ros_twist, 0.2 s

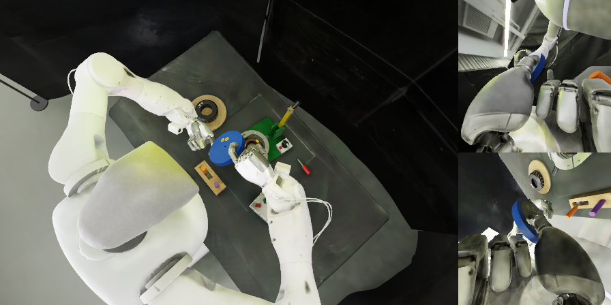R 379 -3 295, 33 77 -55, 15 -62 -77, 17, tips -47 -83 196, -44 -107 195, -27 -77 97, -7 -79 92, 11 -87 82. L 300 87 210, -46 -72 52, 13 -64 -76, 32, tips -49 73 196, -49 114 195, -27 78 99, -5 80 94, 13 85 84. Camera 222 -158 1119, 14 19 -97, 75 -66 -2

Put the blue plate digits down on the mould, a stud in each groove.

right_twist: {linear: {x: 0.000, y: -0.002, z: -0.002}, angular: {x: 0.00, y: 0.00, z: 0.00}}
right_gripper: {position: 0.000}
right_thumb: {thumb_x: 0.000, thumb_y: 0.000, thumb_z: 0.000}
right_index: {index_x: 0.000, index_y: 0.000, index_z: 0.000}
right_middle: {middle_x: 0.000, middle_y: 0.000, middle_z: 0.000}
right_ring: {ring_x: 0.000, ring_y: 0.000, ring_z: 0.000}
right_little: {little_x: 0.000, little_y: 0.000, little_z: 0.000}
left_twist: {linear: {x: 0.004, y: -0.004, z: 0.002}, angular: {x: 0.00, y: 0.00, z: 0.00}}
left_gripper: {position: 0.034}
left_thumb: {thumb_x: 0.000, thumb_y: 0.000, thumb_z: 0.000}
left_index: {index_x: 0.000, index_y: 0.000, index_z: 0.000}
left_middle: {middle_x: 0.000, middle_y: 0.000, middle_z: 0.000}
left_ring: {ring_x: 0.000, ring_y: 0.000, ring_z: 0.000}
left_little: {little_x: 0.000, little_y: 0.000, little_z: 0.000}
